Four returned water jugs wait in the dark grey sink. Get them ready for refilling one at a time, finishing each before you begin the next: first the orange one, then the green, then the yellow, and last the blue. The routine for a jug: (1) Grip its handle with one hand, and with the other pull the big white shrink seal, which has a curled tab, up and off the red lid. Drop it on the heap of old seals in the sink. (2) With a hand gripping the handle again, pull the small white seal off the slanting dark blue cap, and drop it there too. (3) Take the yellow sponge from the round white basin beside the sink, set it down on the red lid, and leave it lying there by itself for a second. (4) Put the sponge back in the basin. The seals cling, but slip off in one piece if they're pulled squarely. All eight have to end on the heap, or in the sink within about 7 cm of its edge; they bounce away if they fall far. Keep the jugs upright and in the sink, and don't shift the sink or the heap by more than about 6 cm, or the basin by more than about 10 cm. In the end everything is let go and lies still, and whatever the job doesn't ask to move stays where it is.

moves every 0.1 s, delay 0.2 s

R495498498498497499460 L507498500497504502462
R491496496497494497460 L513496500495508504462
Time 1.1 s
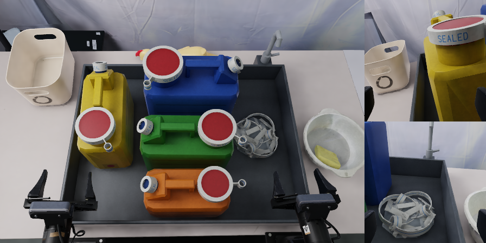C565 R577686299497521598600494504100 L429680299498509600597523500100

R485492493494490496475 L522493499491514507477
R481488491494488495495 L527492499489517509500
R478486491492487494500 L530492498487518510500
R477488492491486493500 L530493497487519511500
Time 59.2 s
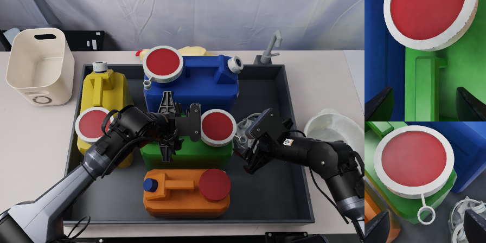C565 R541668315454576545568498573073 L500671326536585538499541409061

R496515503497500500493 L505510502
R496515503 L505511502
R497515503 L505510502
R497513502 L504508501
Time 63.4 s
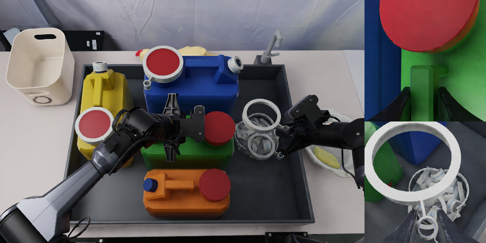C565 R570678326464583543578501563018 L503676327537585537498541409026

R505543511496498495490
R503542511496497495490
R501528508498498497490
R500525507498498497490
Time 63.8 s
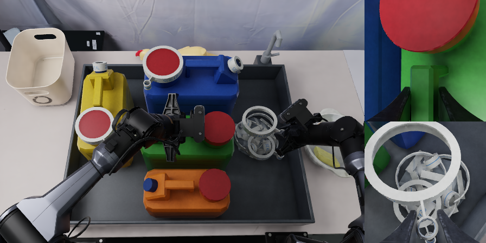C565 R573693329469588537577501564018 L503676327537585537498541409026

R499523507498498497490
R499524506498498497490
R499519504498498498490
R499516503
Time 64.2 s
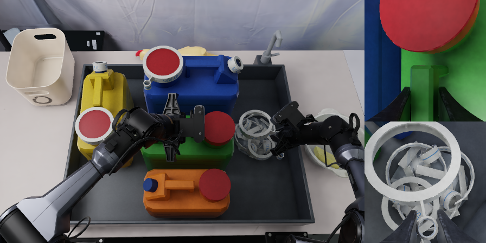C565 R573702332471590534576500565018 L503676327537585537498541409026

R499514503499498499490
R499512502
R498510502
R498509502500499500490
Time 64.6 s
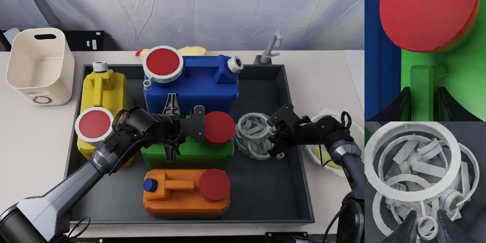C565 R573707333473591532575500566018 L503676327537585537498541409026

R497509502
R497510502499499500490
R497507502
R498504501
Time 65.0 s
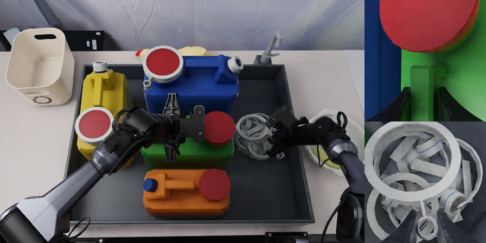C565 R573710333473591531575499567018 L503676327537585537498541409026

R498501501
hold
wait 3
R499501501500500500540 L500500500500500500540
R499500501500500500540 L500500500500500500540
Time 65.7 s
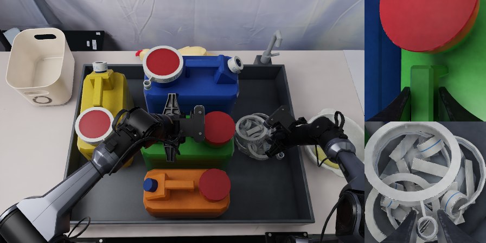C565 R573711333473592530574500567018 L503676327537585537498541409026

R500500500500500500536 L500500500500501500540
R501499500501500500515 L500499501501502500523
L501499501501502500508
hold
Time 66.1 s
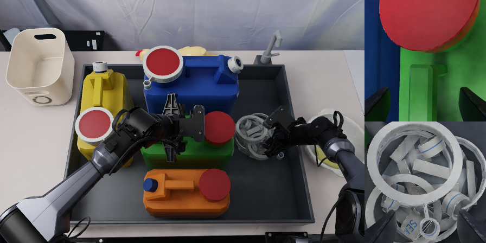C565 R572712333473592530574500567060 L503676327537585537499540408070

hold
hold
hold
R500494499 L497493498
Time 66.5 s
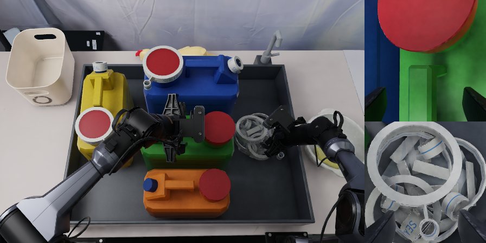C565 R572712334473591530574500567062 L503676327537585537498540409075

R501489499 L494487495
R500483498 L492483492
R500478498 L490479490
R493469498501497501500 L489481490503502501500
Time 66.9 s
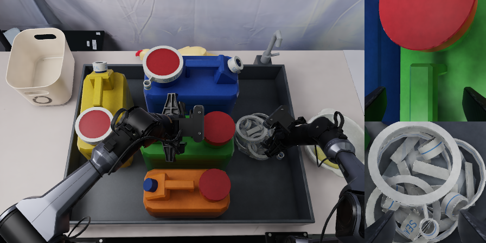C565 R572710334473591531574499567062 L502675327537585536497540408075

R486463498502495502500 L488484490504503503500
R484463497502494502500 L489488491505503504500
R480463496503493503500 L487491491506504506500
R478462496503493503500 L486493491507505507500
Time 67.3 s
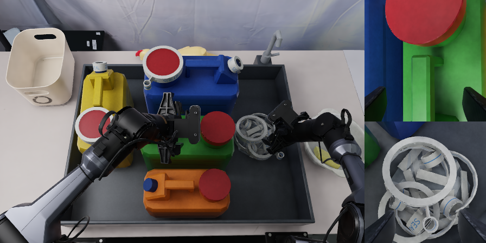C565 R570701334471590533573498569062 L499669324537585537496542409075

R476461496504492503500 L486495490507506508500
R474460496504492504500 L485496491508507509500
R473459495504492505500 L485496491508507509500
R473461495504492505500 L485497492508507509500
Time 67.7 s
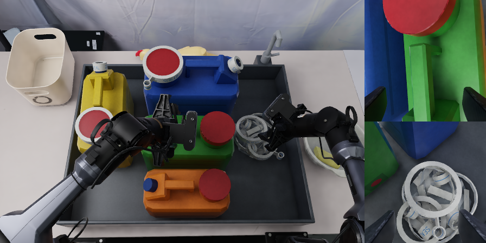C565 R564690333466588534567497574062 L496667322534584541489547413075

R472461495505492505500 L485497493508507509500
R472461495505492505500 L484497493509507509500
R472461495505492505500 L484497494509507510500
R469462494504491506500 L483496495510507510500
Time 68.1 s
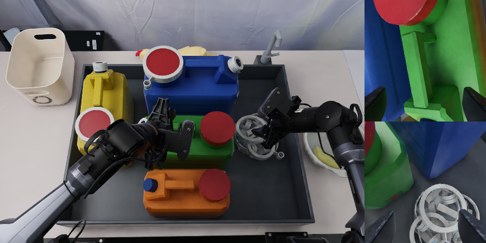C565 R555678332459584535560495580062 L492666321530584546478553418075

R466464493504489506500 L483496496510508510500
R472471493503491505500 L486496496509506509500
R468477493503490505500 L486496497509507509500
R463482493502489505500 L485496497510507509500
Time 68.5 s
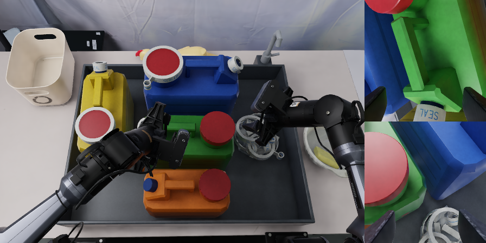C565 R547669332452580536553494585062 L488666319526583550468556424075

R457486493501486505500 L484496497511508510500
R454491493500485505500 L484495498512509510500
R454498493499484504500 L486495499512509510500
R454501493498484503500 L486495499511509509500
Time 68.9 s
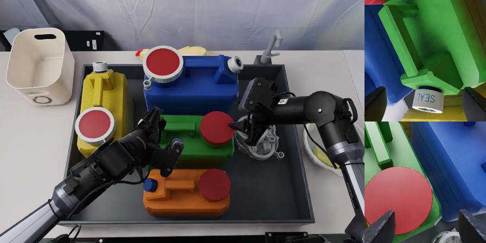C565 R534662330442575532541493591062 L483665318521580556455559432075

R454503494498484503500 L487496499511508509500
R455504494498485503500 L488496500511508509500
R469503495498489503500 L492496500508506506500
R473504496498490502500 L494496501507505505500
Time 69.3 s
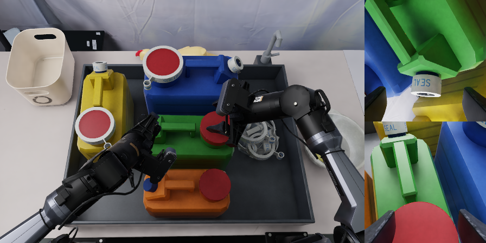C565 R519663328435573520525495597062 L478665318518576562444560443075

R475504497499491502500 L495497501506504504500
R476505497499491502500 L494498501506504504500
R480504496499492501500 L496498501506504503500
R483503498499494501500 L497498501505503503500
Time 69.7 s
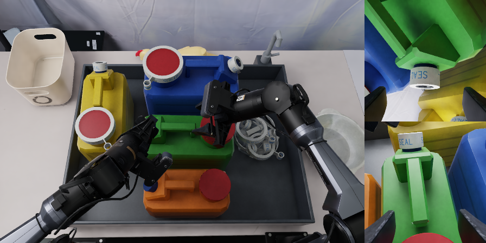C565 R510665327432572512515497599062 L476665318517574565438559448075

R486503499499495501500 L498498502504503502500
R488503498499495501500 L498499501504503502500
R489503499499496501500 L498499501504502502500
R489503499499496500500 L498499501503502501500
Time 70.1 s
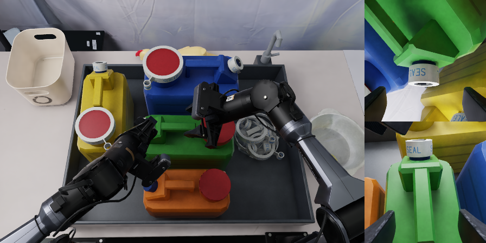C565 R505666327431572508509498600062 L475665319516573567435559452075

R489503499499496500500 L498498502503501501500
R490503499499496500500 L498498501503502501500
R493502498499497500500 L498499501503502501500
R495500498 L498499501503501501500
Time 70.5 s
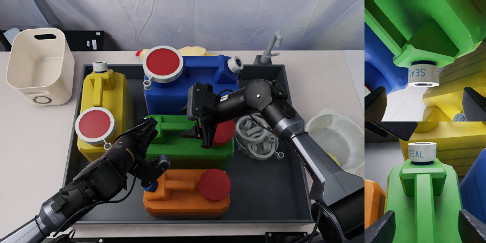C565 R502668327430571505506499600062 L475665319516572567434559453075

R497499498 L498498501
R497498499 L498497500
R498499499 L498497500
R498499498 L499498500
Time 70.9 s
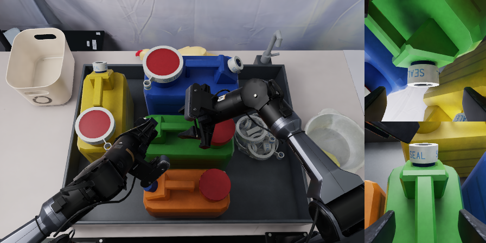C565 R501669327430572504505499600062 L475666319516572568433558454075

R498499498
hold
hold
hold
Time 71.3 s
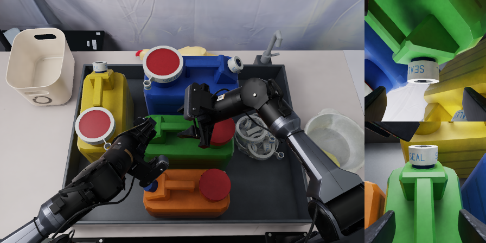C565 R501668327430571504505499600062 L474665320516570569433559455075

hold
hold
R497504500 L501505505
R493507500500499501500 L503510511
R490510500 L504514515
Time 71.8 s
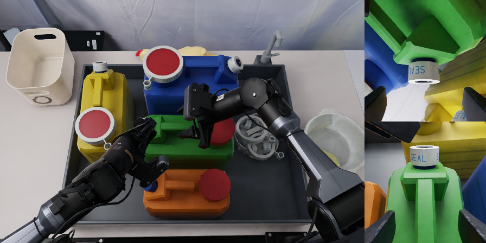C565 R500668327430571503504499600062 L474665319516570569433559455075

R489512500 L504517517
R491512502 L503517516
R494509503 L502513512
R496507503 L501512510
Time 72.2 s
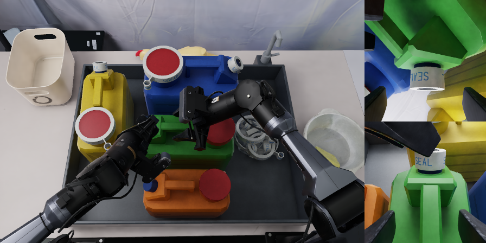C565 R497671326429571501502501600062 L476668323517569570434561456075

R496507503501500500500 L501511509
R496507503 L501512509
R496507503 L501512509
R496507503 L501512509499499501500
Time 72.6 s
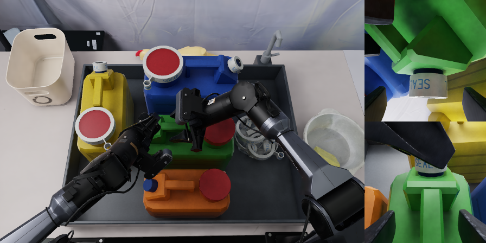C565 R495672325429571500501501600062 L477670326518569570434561456075

R496506503 L500511509
R497505503 L500509507
R499504503 L499507505
R500503503 L499506504
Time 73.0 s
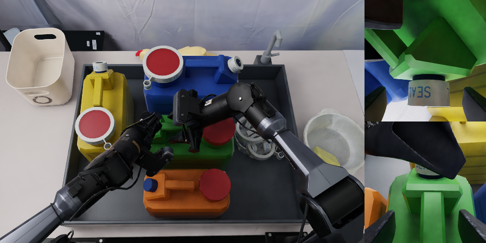C565 R494674325429571500501501600062 L477672327518569570434561457075

R501503503 L498506503
R501503503 L498506503
R500503503 L498506503
R500502502 L499505502
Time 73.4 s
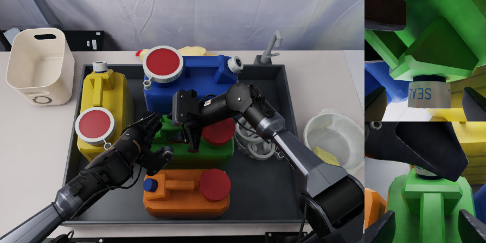C565 R494674326429571500501501600062 L477672328518569570434561456075

L500503501
hold
hold
hold
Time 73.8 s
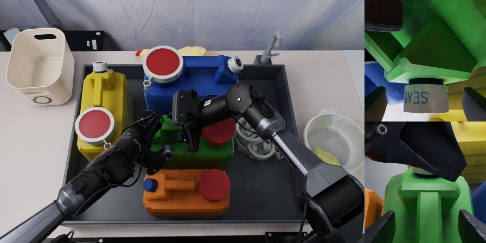C565 R494675326429571501502500600062 L477674328517570569433560455075

hold
R500500500499500500460 L500500500500499500460
R500500500499500500460 L500500500500499500460
R500499500499500500460 L500499500500500500460
R500499499500500500473 L500500500500500501460
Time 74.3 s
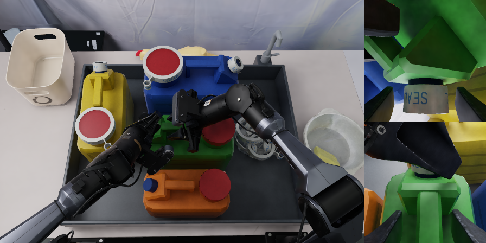C565 R494675326430571501502500600037 L477674329516570569434560455051

R500498498500499500479 L500499500500501501461
R500498498500499500479 L500499500500500500461
R500498498500500500479 L500499500500500500461
R500499499 L497495500
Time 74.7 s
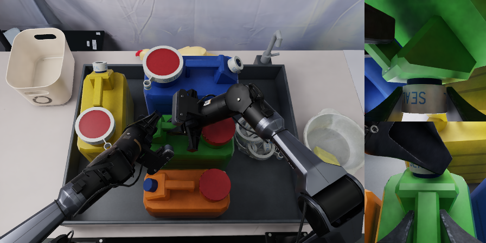C565 R494675327429571502502500600022 L477674329516570569434560455040

L493492500
L491489500
L489487500
L488486500
L487484501
L486482502503498500490
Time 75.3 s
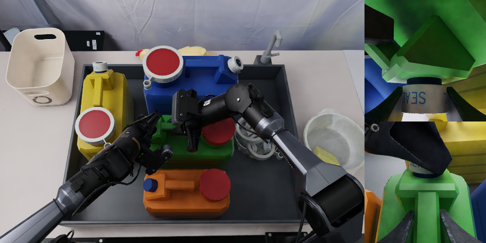C565 R493675327429571502502500600022 L476674328517572568432558455040

L485480502503498499490
L485481502503498499490
L487483502503498499490
L492487501503498499490
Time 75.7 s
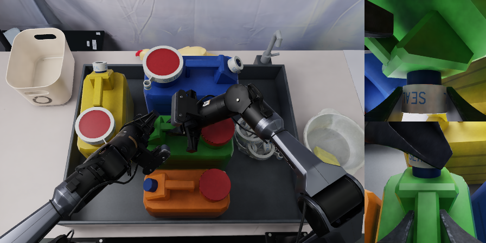C565 R493675326429571501502500600022 L474672328516572567432558455040

L496493499
L497495499
L497495499
L498495499
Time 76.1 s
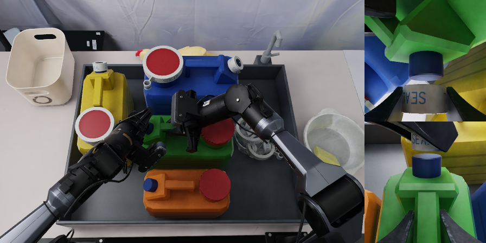C565 R493675326429571501502500600022 L472670329515571569432558455040

L499497499
hold
hold
hold
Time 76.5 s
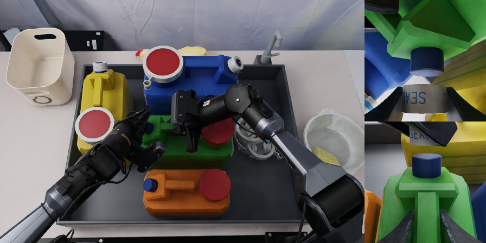C565 R493675326429571501502500600022 L472669329515570570433559455040

hold
R501500500500500500540
R501499500500500500540
R500500500500500500540
R500502501499500500540
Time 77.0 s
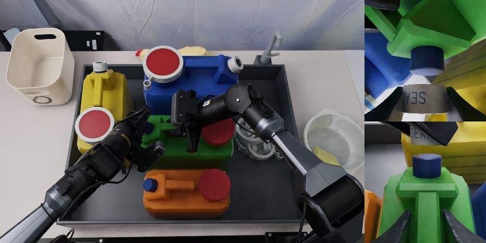C565 R493675326429571501502500600039 L472668329515570570433559455040

R500502501499500500526
R500502501499500500511
R500502501
R500501501
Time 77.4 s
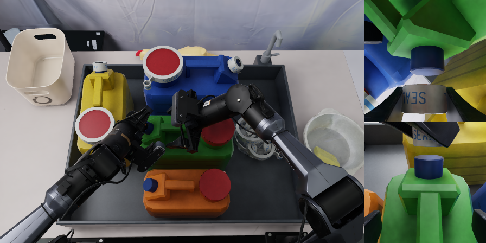C565 R493674326429571501502500600090 L472668329515570570433559455040

hold
R506495501
R513488500
R520482501500502500500 L502493502500500499490
R524478500501505500500 L504486503500499498490
R530476500501510499500 L510479505499499496490
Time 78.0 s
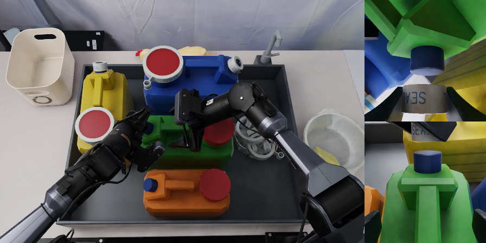C565 R496674326429571500502502600090 L472668329515570570433560455040

R535477501500514498500 L515477506497499496490
R539482500498517497500 L522483506496499495490
R541486500497518497500 L526489506495499496490
R543491498496519497500 L533496505494500495490
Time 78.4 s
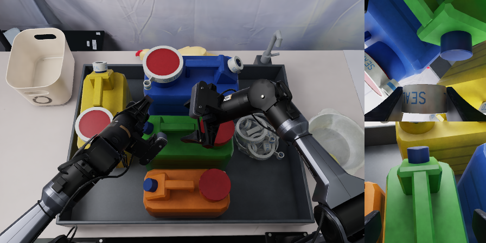C565 R505666327430571508513501599090 L474659331517568572438564455040

R544494497495520497500 L537499505493500494490
R544498496495520497500 L541503505493500494490
R544501495495520497500 L543505504493500494490
R543505494494520496500 L544507504493500494490
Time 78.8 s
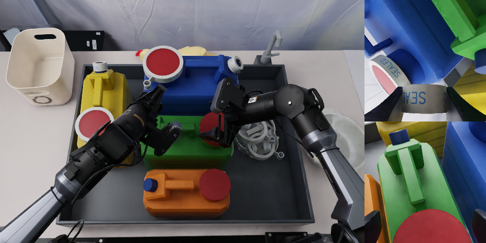C565 R519663327435574519534506594090 L484654334521569569442566452040

R543507494494520496500 L545508503494500493490
R543510495493521496500 L545508502494500493490
R543512495493521497500 L546508501494500494490
R542515496493520496500 L546509501494500494490
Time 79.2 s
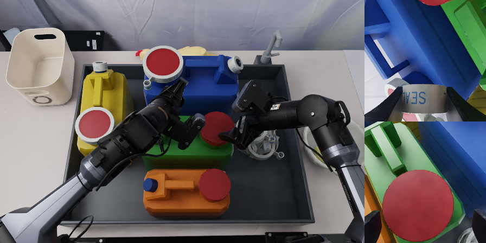C565 R533664325443578528555510583090 L497654336525570566447567449040

R541516497492520496500 L547510500494500494490
R540518498492519496500 L547511499494501494490
R540519499492519496500 L547511498494501494490
R539520499491518495500 L546511497495501495490
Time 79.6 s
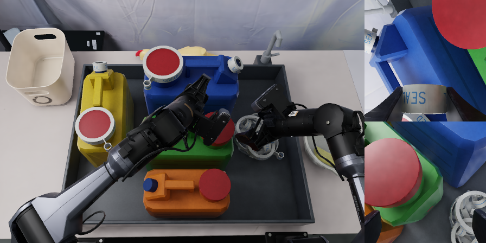C565 R547669325453582532573515567090 L511655337530571564452569446040

R539520499491518495500 L546511496495501495490
R540520499491518495500 L546512495495501496490
R540522499490518496500 L546513495496501496490
R540523498490519496500 L545515494496500496490
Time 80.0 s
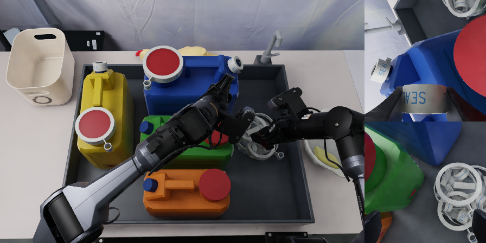C565 R559674325464587533585517549090 L525656337535571562456570444040

R540524498489519496500 L544517493497500496490
R541524498489519496500 L542520493498500497490
R541523499490518496500 L540522494
R541523498490518496500 L537525496
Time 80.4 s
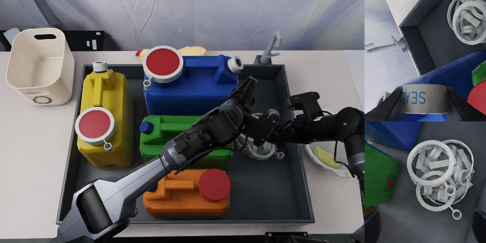C565 R572681324473592529594518528090 L540659335539570560460571443040

R541523498490518495500 L534528496
R541524498490518495500 L531533499501500501490
R541523499491518495500 L529536501501500502490
R540522500492518496500 L526539505502500503490
